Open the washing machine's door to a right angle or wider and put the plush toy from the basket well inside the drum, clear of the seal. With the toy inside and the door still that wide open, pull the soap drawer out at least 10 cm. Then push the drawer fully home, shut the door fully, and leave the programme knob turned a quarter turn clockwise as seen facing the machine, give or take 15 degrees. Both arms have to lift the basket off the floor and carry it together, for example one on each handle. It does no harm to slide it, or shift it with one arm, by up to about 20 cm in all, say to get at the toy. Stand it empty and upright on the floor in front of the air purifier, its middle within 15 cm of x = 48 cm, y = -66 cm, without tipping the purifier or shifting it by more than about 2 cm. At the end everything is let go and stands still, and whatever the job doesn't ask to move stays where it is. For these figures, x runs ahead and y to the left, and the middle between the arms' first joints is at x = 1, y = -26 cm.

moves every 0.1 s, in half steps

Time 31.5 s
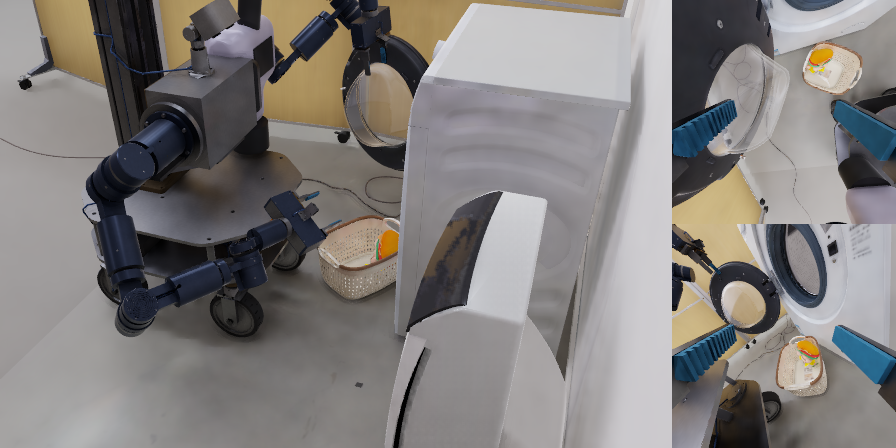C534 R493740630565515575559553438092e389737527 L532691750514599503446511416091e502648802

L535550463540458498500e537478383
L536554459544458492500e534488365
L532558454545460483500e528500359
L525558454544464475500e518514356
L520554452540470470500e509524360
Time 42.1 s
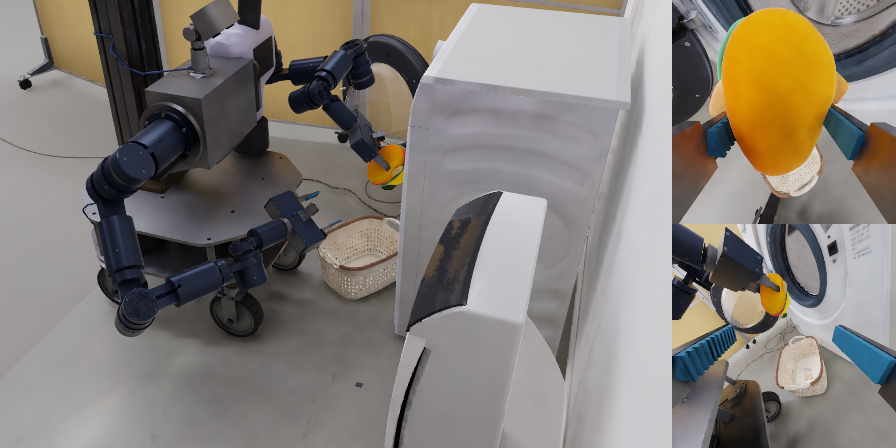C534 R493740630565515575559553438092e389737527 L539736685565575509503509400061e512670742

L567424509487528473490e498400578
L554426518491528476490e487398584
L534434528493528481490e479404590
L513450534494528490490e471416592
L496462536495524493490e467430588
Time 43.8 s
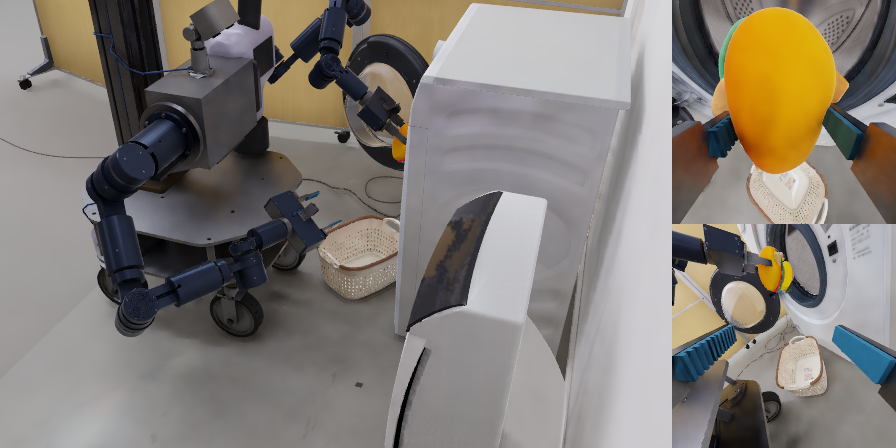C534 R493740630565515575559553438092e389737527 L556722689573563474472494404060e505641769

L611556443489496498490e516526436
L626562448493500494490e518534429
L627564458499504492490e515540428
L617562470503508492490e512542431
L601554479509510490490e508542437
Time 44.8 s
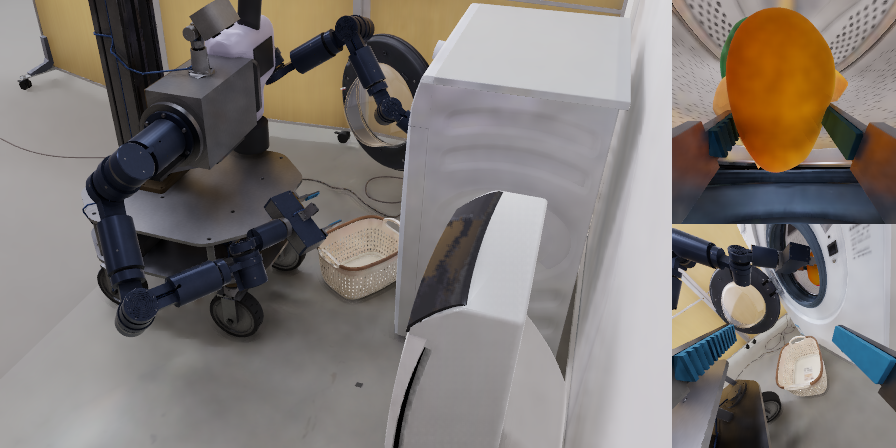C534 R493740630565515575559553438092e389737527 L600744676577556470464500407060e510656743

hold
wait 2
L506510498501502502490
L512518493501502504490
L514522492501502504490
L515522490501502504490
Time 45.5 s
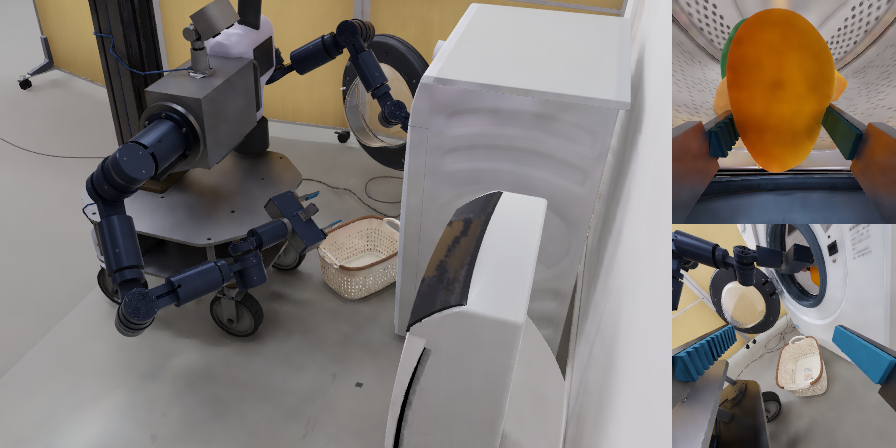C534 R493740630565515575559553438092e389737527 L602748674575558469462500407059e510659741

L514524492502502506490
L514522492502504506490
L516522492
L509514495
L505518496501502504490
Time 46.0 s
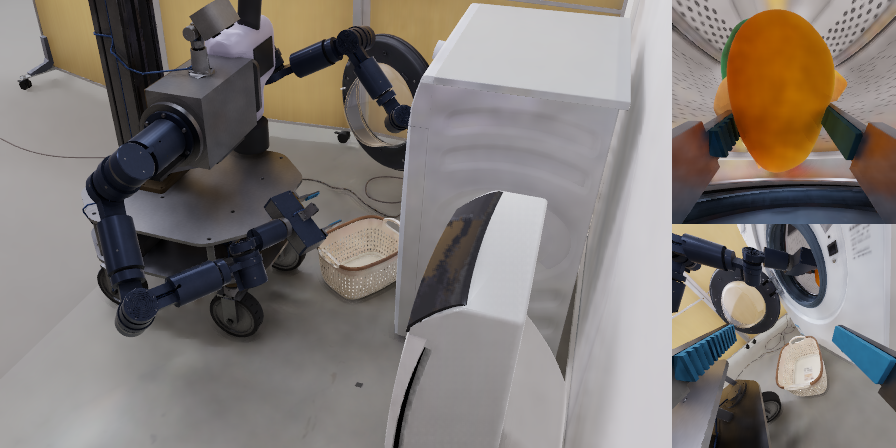C534 R493740630565515575559553438092e389737527 L606753673573561469460500408059e510664737

L509524495502502506490
L510526492502502506490
L510526492502502506490
L508524493502502506490
L508524493502502506490
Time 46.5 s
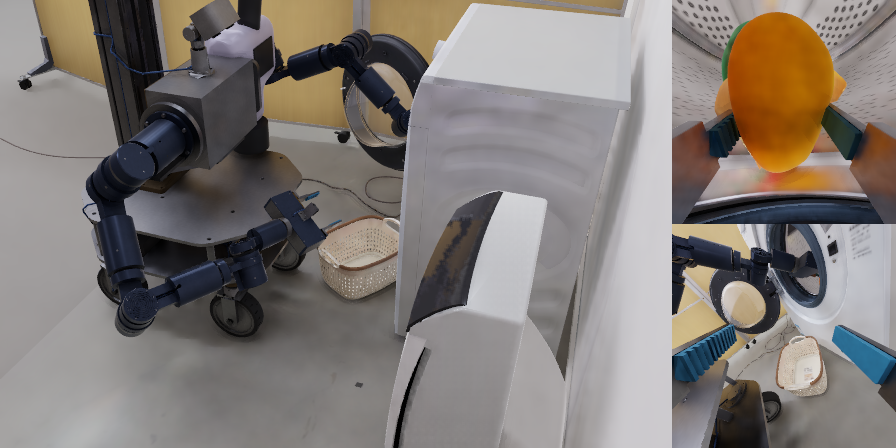C534 R493740630565515575559553438092e389737527 L609760671569566469459500409059e507670728

L510526492501502504490
L505516496e496520484
L502518499501502504490
L503524497502502506490
L502528495504504505490
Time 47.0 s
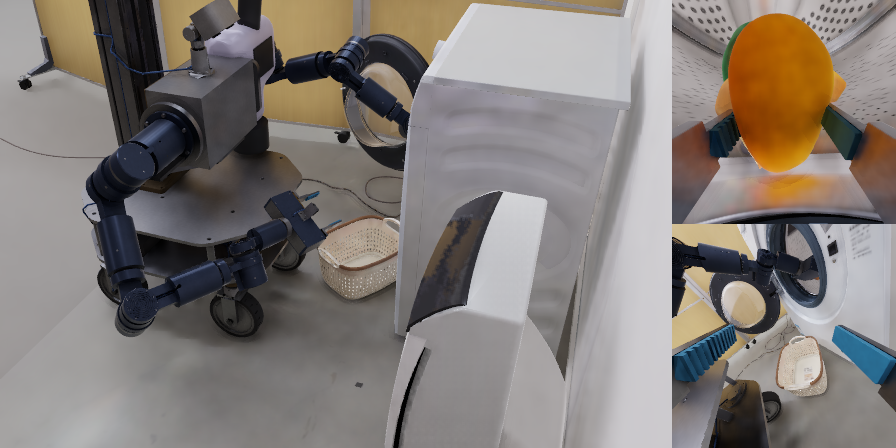C534 R493740630565515575559553438092e389737527 L610766670566568468457499410059e504678721

L502528495504504505490
L505528496
L503530497503502503490
L503530497502502506490
L502520499
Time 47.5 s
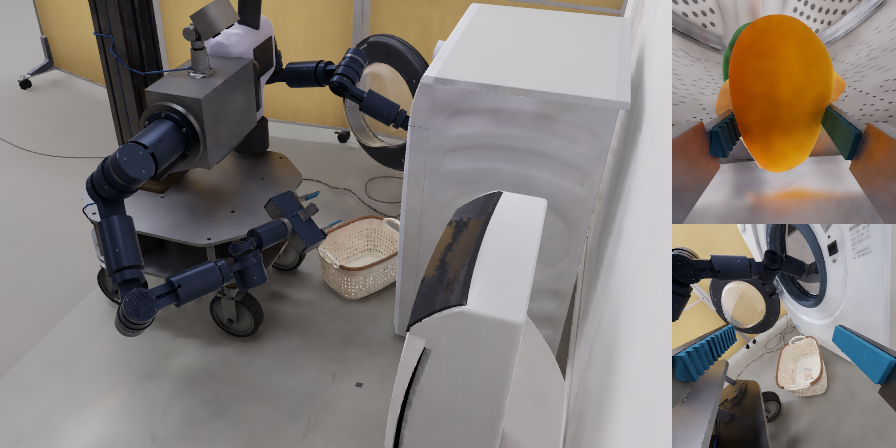C534 R493740630565515575559553438092e389737527 L611772668563571468455500411059e504688719

L499510503
hold
L500502500501500502535
L500500500501500502535
L499502503502500499523
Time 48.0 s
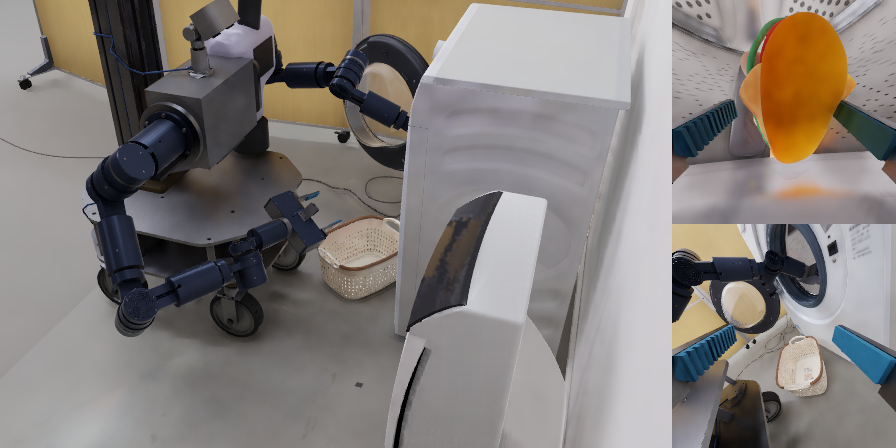C534 R493740630565515575559553438092e389737527 L611774668562572469455500411092e504690719

hold
hold
hold
hold
L496490501
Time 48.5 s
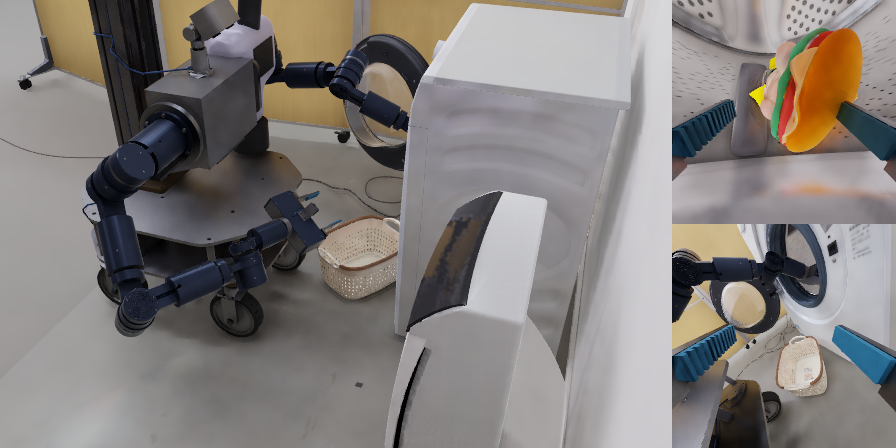C534 R493740630565515575559553438092e389737527 L611773669562572469455500411093e504689719

L491478504
L491472504
L491472504
L493480503
L495480504
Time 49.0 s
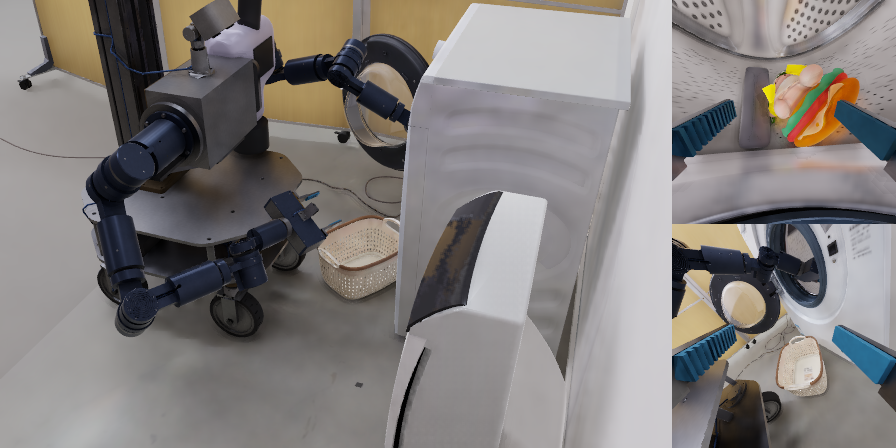C534 R493740630565515575559553438092e389737527 L608768670562572469455500411093e503680719

L491476505
L491472504
L491474504
L493482505
L499492503
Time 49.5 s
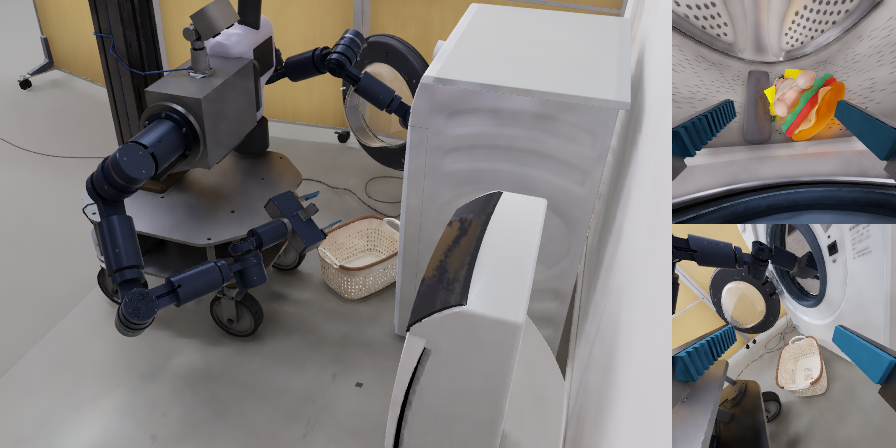C534 R493740630565515575559553438092e389737527 L606762671562572469455501411093e502672719

hold
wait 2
L500498500e501496502
L499498503497498499500e501494504
L500496504497496497500e500488506
L498492505497492497500e501484508
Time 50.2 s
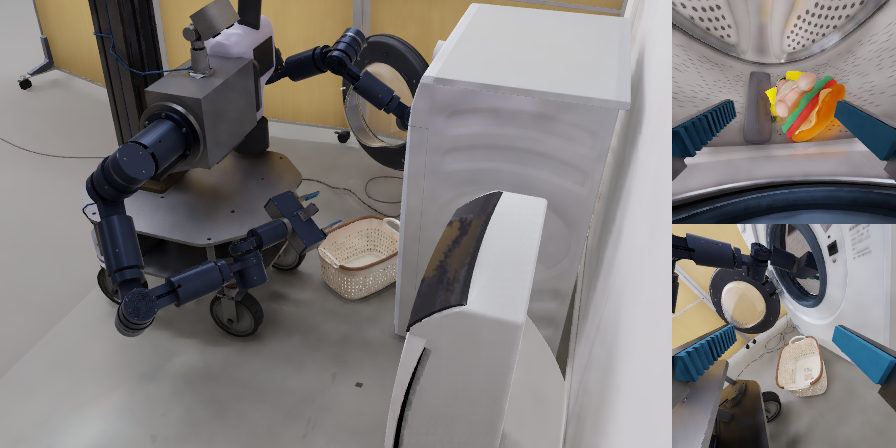C534 R493740630565515575559553438092e389737527 L606762672564571469457500410093e502670721

L497490508498492494500e500478511
L491488510498490494500e501474515
L486488514498488494500e500470517
L480486514500490494500e500468517
L470484516500488496500e496466517
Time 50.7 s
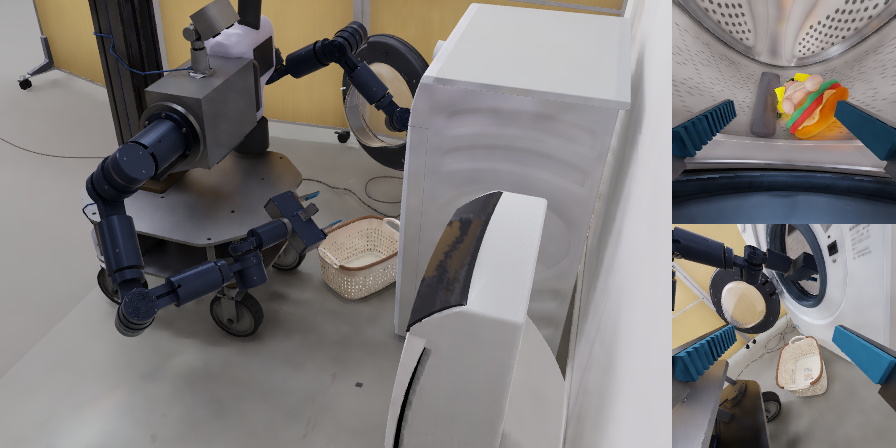C534 R493740630565515575559553438092e389737527 L602759675570567475466501406093e502663725

L461482517507490495500e497464520
L450480519506486498500e497462525
L441474520507490497500e496460529
L433468521511494496500e495460532
L427462521516496496500e495460532
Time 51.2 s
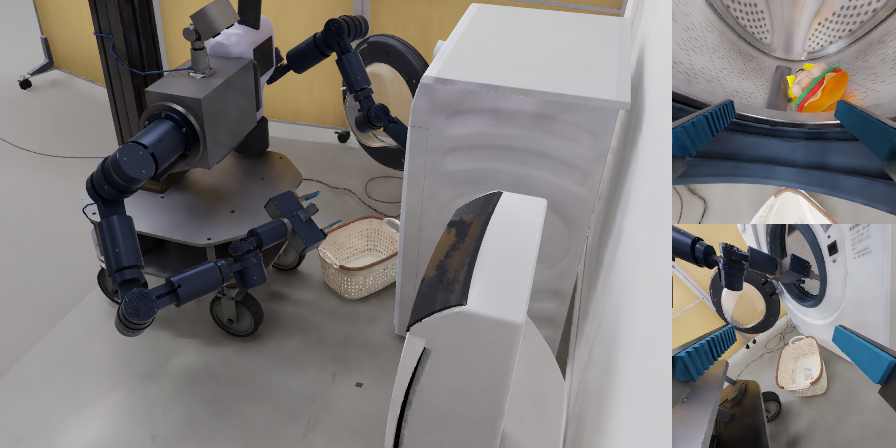C534 R493740630565515575559553438092e389737527 L586752681574566488474512404093e501652732

L423456523518498495500e493462533
L420450526518500495500e494462534
L422444530519502495500e493464537
L426438530521504492500e492466535
L430434531520506490500e492470535
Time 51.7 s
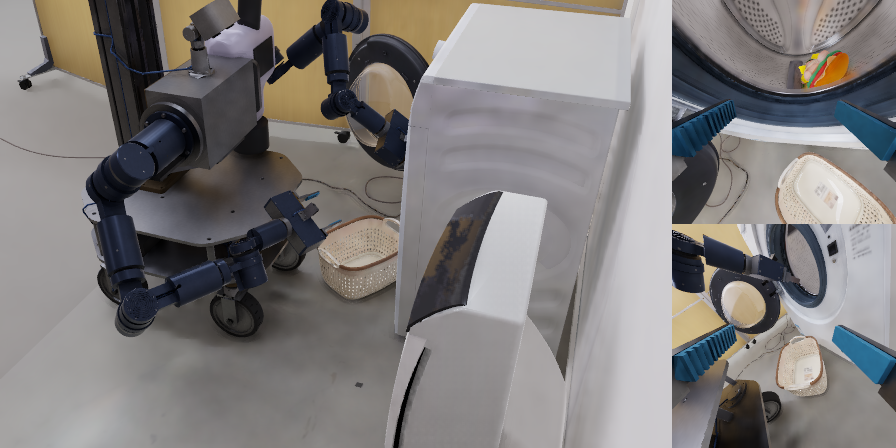C534 R493740630565515575559553438092e389737527 L564738690577563500474532409093e499643741

L435432531520508490500e492472535
L444434532518510491500e491474533
L452436531515508490500e492476529
L459440528515506488500e492482524
L466446524513508489500e495486521
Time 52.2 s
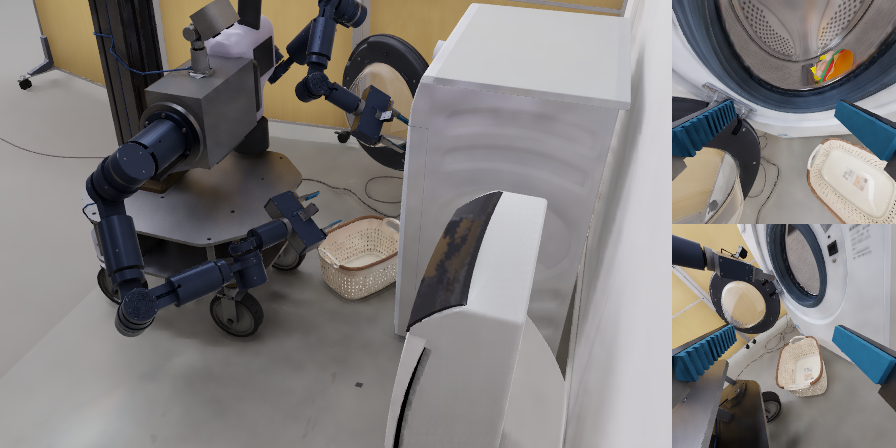C534 R493740630565515575559553438092e389737527 L550722698583556504471549418093e497637749

L476456520510506492500e494488519
L484468515506504493500e496492512
L490480506504502494500e498496507
L496490501e499498503
hold
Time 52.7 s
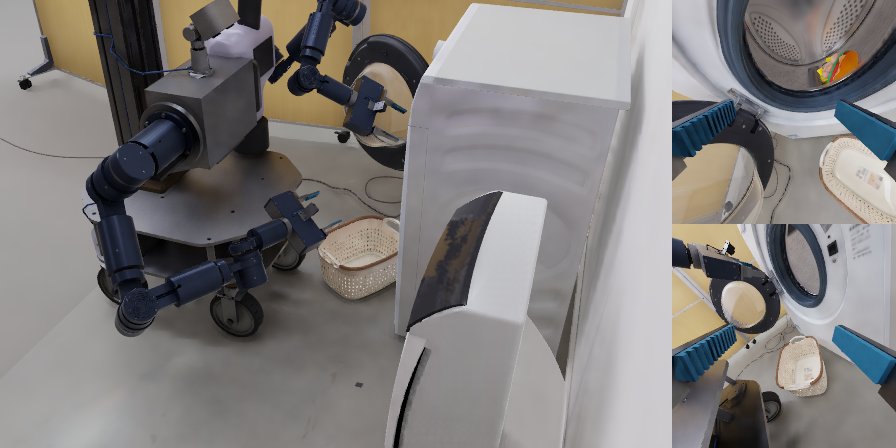C534 R493740630565515575559553438092e389737527 L547716702585552505471554421093e497635752

hold
hold
L500498496
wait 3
L505494502502502499500e502500506
L521478511508504493500e502496510
L543456522518504485500e499494513
L557434532526504477500e498492518
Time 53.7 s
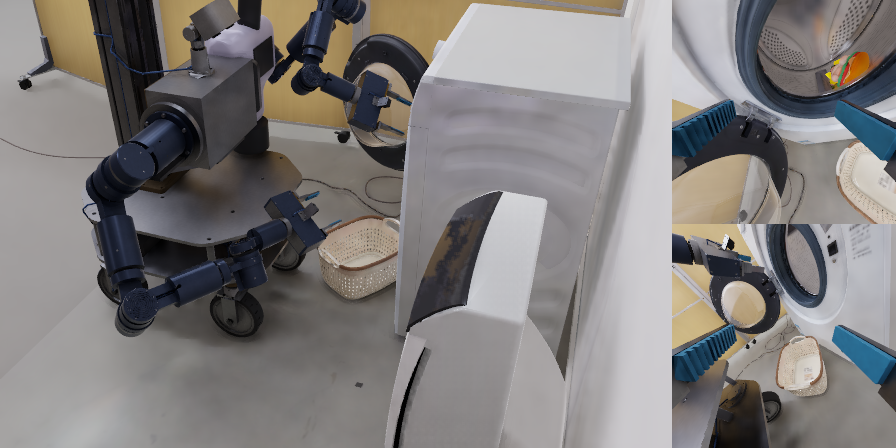C534 R493740630565515575559553438092e389737527 L553709705589544506473565429093e496634754

L563418542532504473500e498490524
L566404550540504470500e498488529
L564394557546500470500e497488531
L558388563549496471500e498488533
L549390567547494471500e496488536
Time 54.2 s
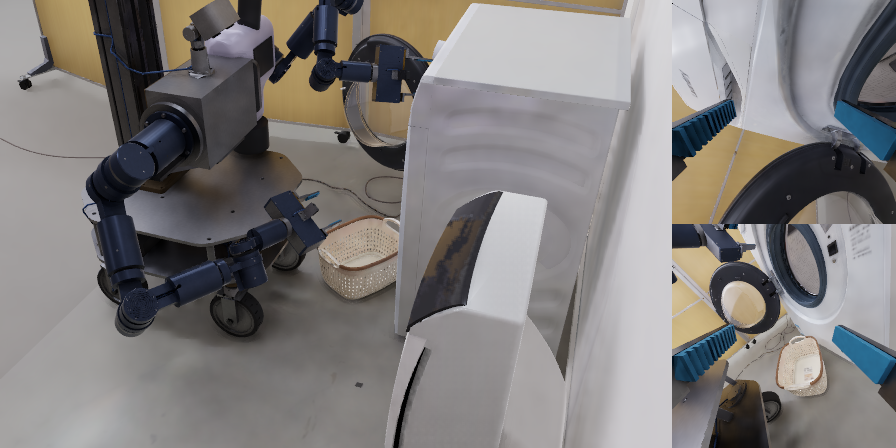C534 R493740630565515575559553438092e389737527 L570681720598512518495593464093e496631761

L538394567546492474500e496490534
L528402562545488477500e497492531
L521416556540488481500e497494527
L513434546531488486500e496494523
L507450534522490490500e498496516
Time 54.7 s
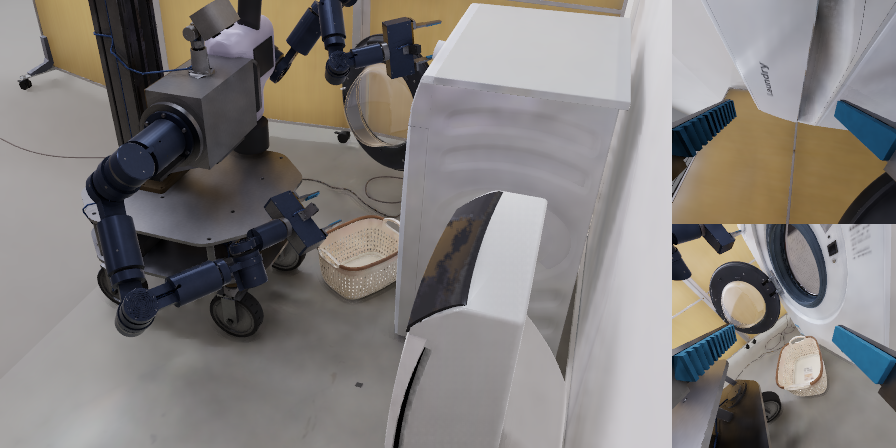C534 R493740630565515575559553438092e389737527 L577659734595486527514599501093e495629768

L503470518513494495500e498498511
L501488508e500498504
hold
hold
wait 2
L512498498
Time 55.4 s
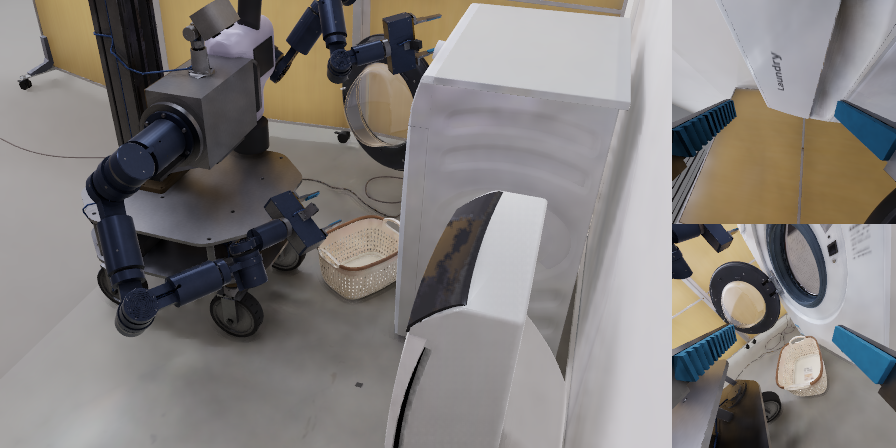C534 R493740630565515575559553438092e389737527 L577656736594483528516599505093e495629770

L524496495
L526496496
L526496496
L526494496
L526494496
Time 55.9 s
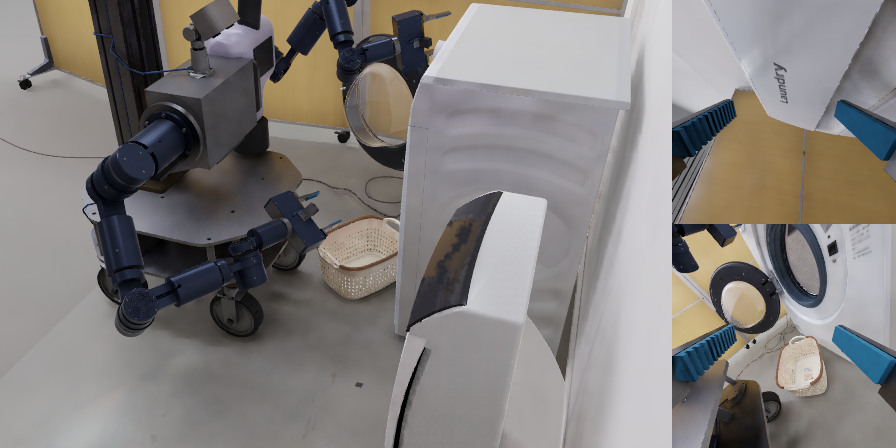C534 R493740630565515575559553438092e389737527 L584654735594483529516599505093e496630769

L526496494
L524496495
L512498498500500500460
L502500499500500500460
L501500502502500499478
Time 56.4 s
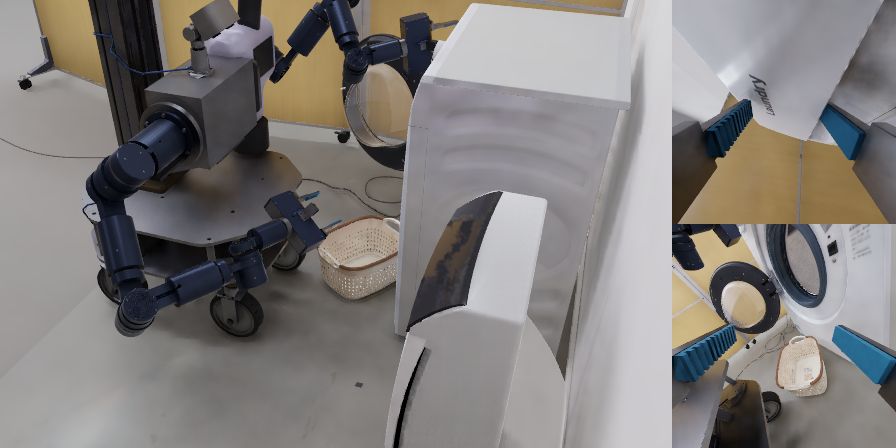C534 R493740630565515575559553438092e389737527 L589657735595486528513599505062e498631769

L498492501501500497492
L498492501501500497492
L500492500501500497492
L489492504
L476492509
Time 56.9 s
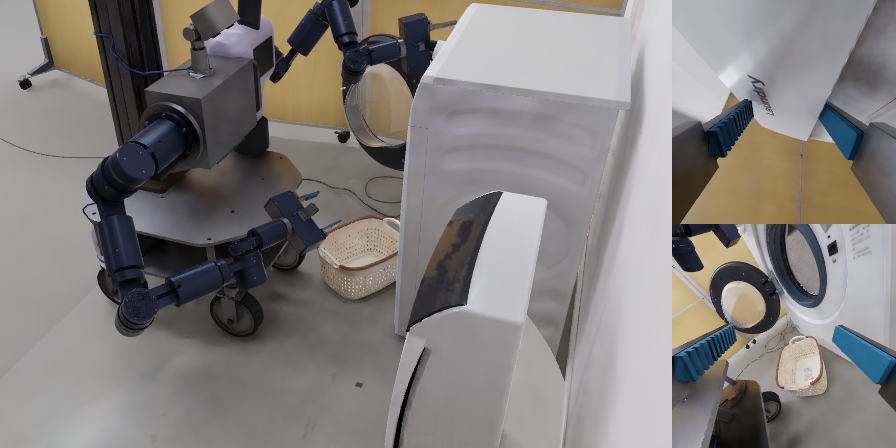C534 R493740630565515575559553438092e389737527 L587657735595486528513599505060e497631769

L472492511
L474492510
L474490510
L473490513
L478492510
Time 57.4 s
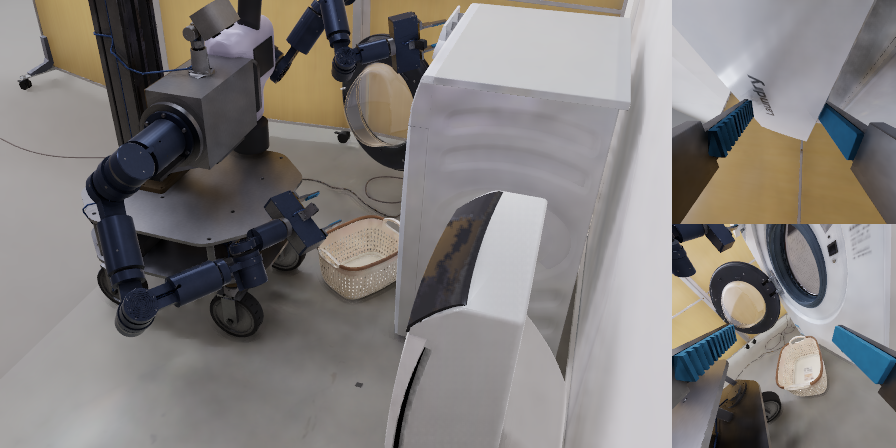C534 R493740630565515575559553438092e389737527 L580657738595486528513599505060e495629772

L478492509
L474490510
L474490510
L474492510
L474490510e502504516
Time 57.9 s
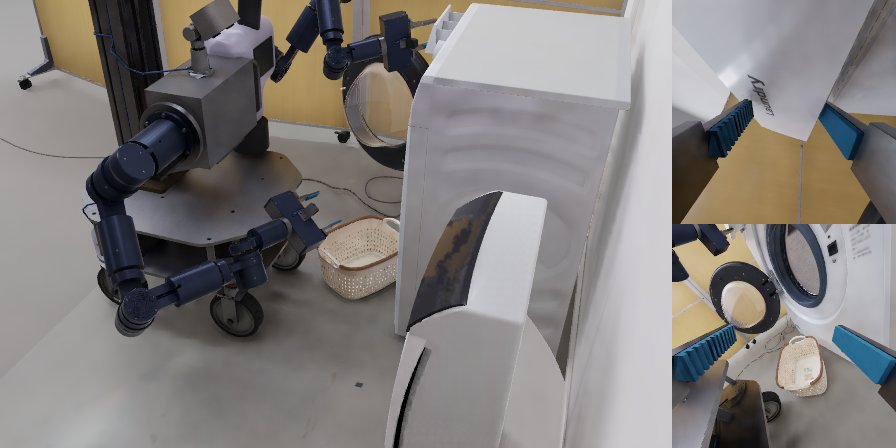C534 R493740630565515575559553438092e389737527 L574657740595486528513599505060e494628774

L476490511e505506518
L478492510
L487492505
L489490504
L483490506
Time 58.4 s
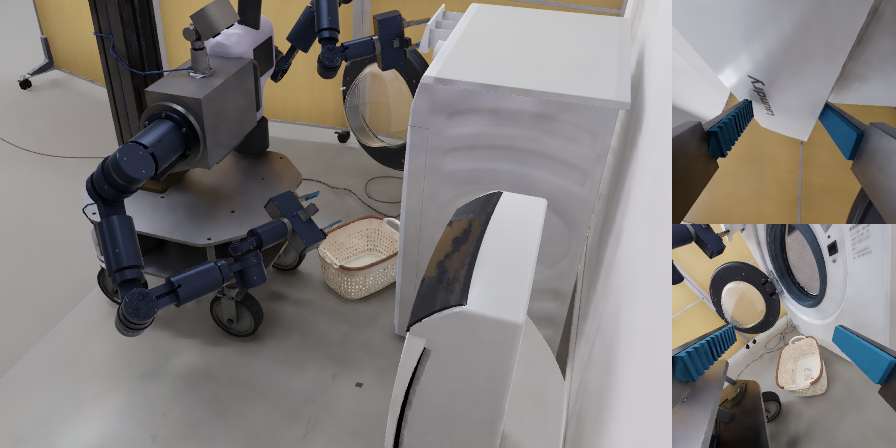C534 R493740630565515575559553438092e389737527 L570657742595486528513599505060e494629777

L483492506
L486490508e509508514
L486490508e512512515
L487492505
L489492504
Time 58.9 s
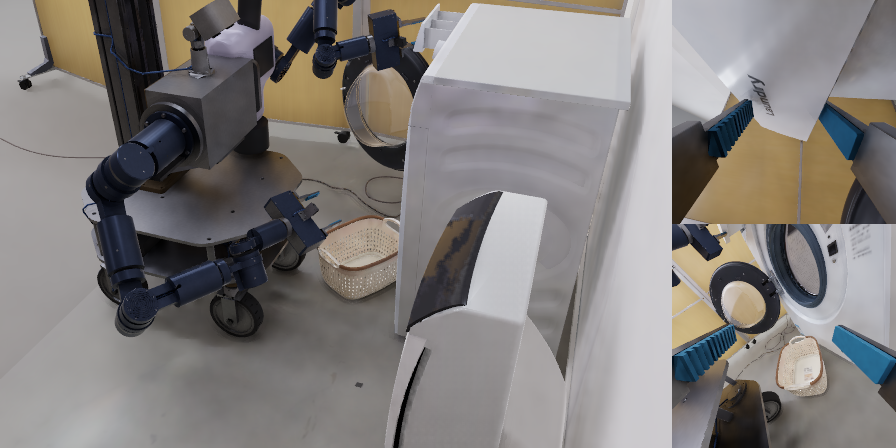C534 R493740630565515575559553438092e389737527 L566657743595486528513599505060e495630779

L489490504
L491490505
L491490505e511510511
L491490504e512514510
L493492503
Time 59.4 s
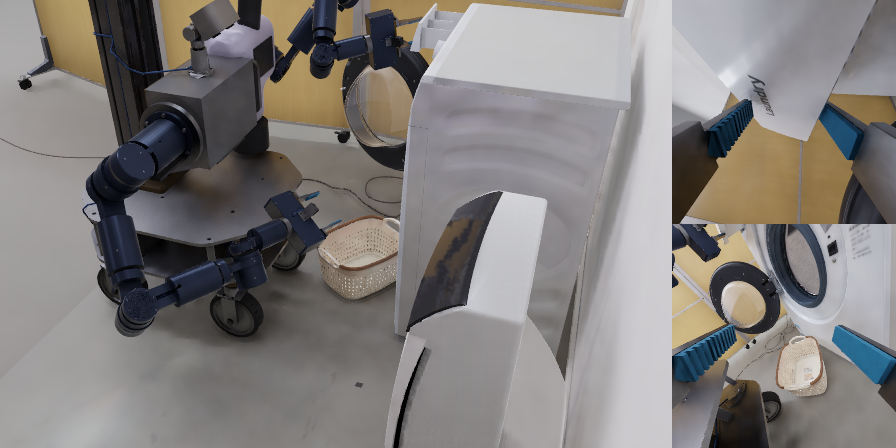C534 R493740630565515575559553438092e389737527 L564657744595486528513599505061e496631780

L493492503
L494490502
L495490504
L493492505e509510507
L493492503e511512506
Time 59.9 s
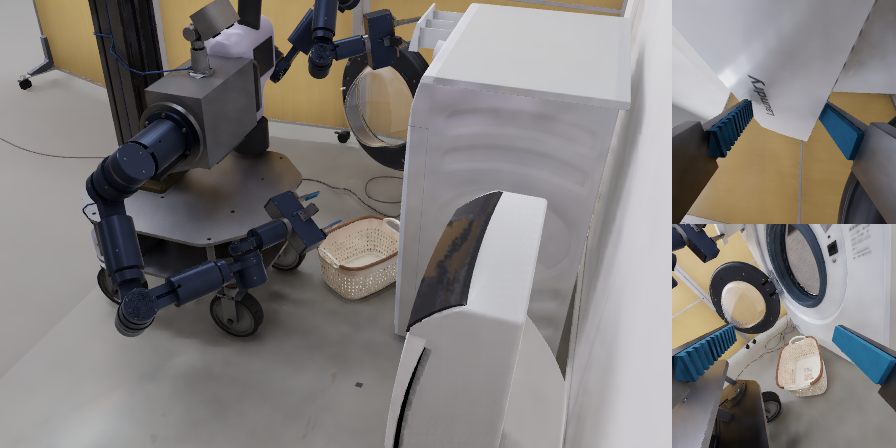C534 R493740630565515575559553438092e389737527 L563657745595486528513599506061e497632781

L494492502
L494490502
L493490503
L493492503
L493492505
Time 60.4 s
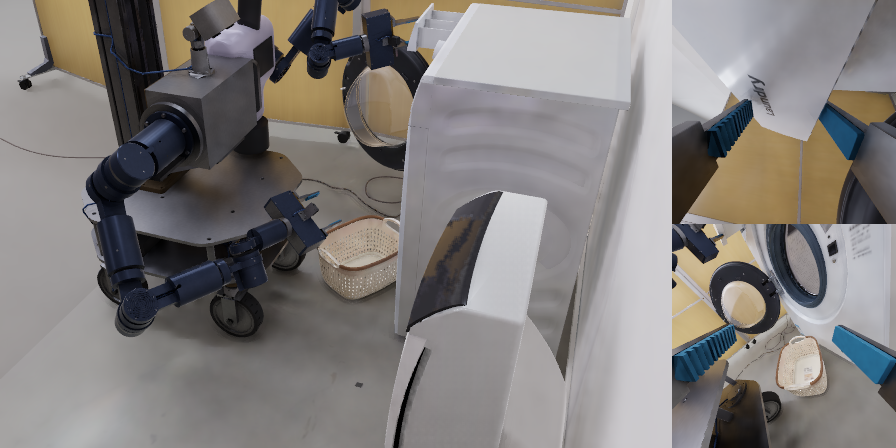C534 R493740630565515575559553438092e389737527 L562657745595486528513599506061e498633781

L493490505
L496490501
L498490501e506506504
L499492503e506506504
L499492503
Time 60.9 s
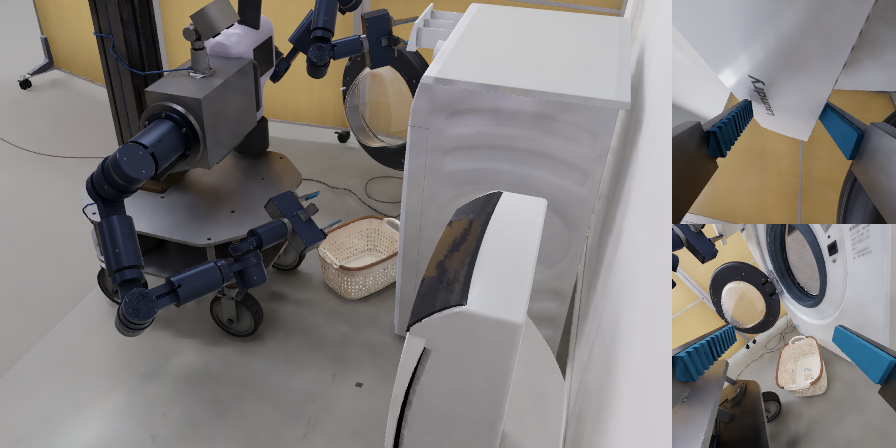C534 R493740630565515575559553438092e389737527 L562657745595486528513599506061e498633782

L496490501
L496492501
L499492503
L498490501
L498490501
L499490503
L496490501
L496492501
L499492503
L498490501
L498490501
L499496503499500498525
L496498501499500498525
L498500501500500500506
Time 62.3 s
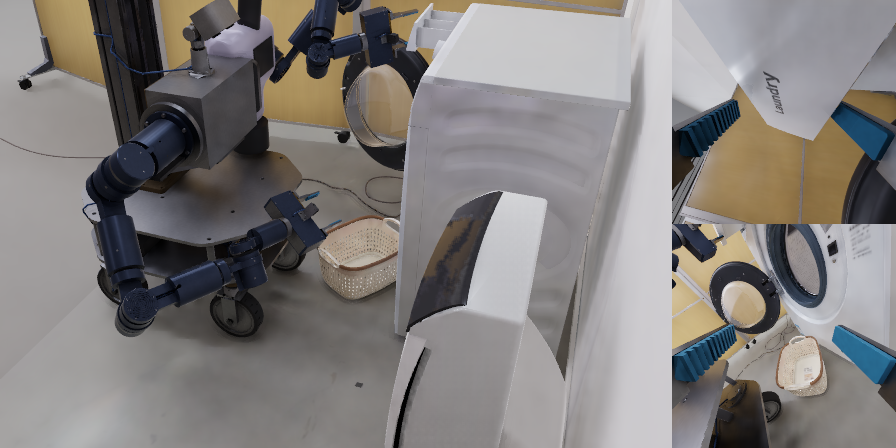C534 R493740630565515575559553438092e389737527 L561654745595483528516599505086e498633782

hold
L489500504
L478502509
L476500509
L476500509
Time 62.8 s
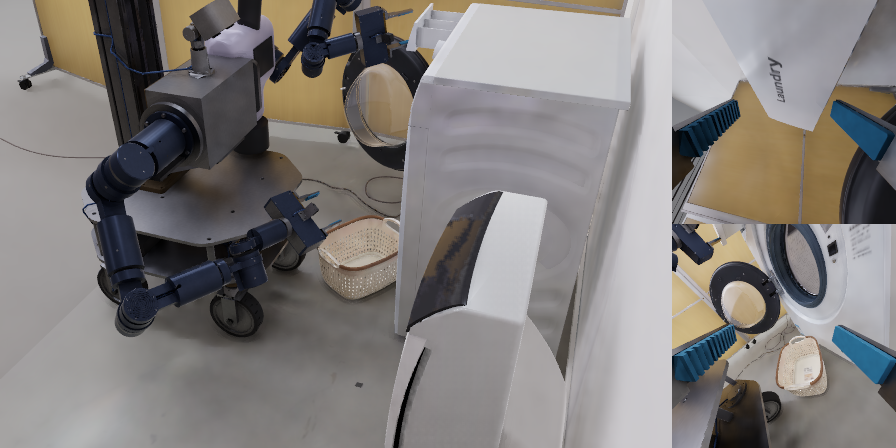C534 R493740630565515575559553438092e389737527 L556654747595483528516599505086e498633783

L478500510
L491492510500498500460
L500480506500500500460
L501484502500500500474
L504494499497500499491e486482497
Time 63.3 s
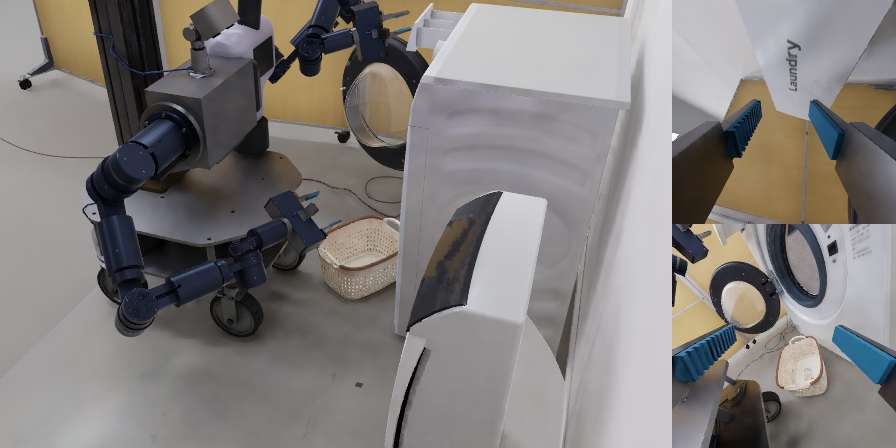C534 R493740630565515575559553438092e389737527 L555651749594483529516599505044e502639786

L506500498e486484497
L513500495
L522500491
L526500490
L526500490
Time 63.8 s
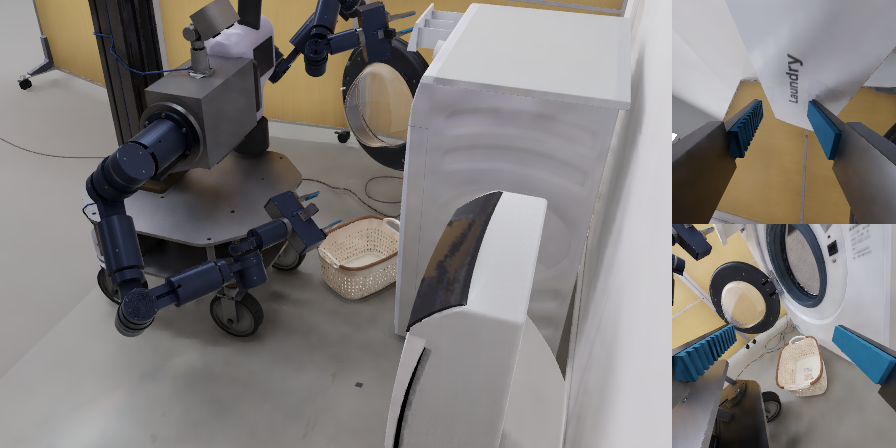C534 R493740630565515575559553438092e389737527 L559651747594483528517598505042e501637786

L524500491
L524500491
L524500491
L524500491
L524500491
